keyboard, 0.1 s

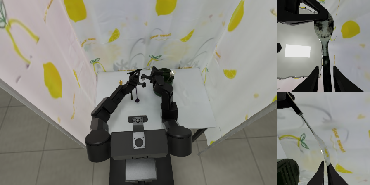R 88 917 720, -14 16 98, 20 -96 19, 5. L -19 951 721, 44 -85 28, 4 34 94, 23. Camera 1287, -1 87 50, 100 2 0

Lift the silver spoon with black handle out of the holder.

R> x5
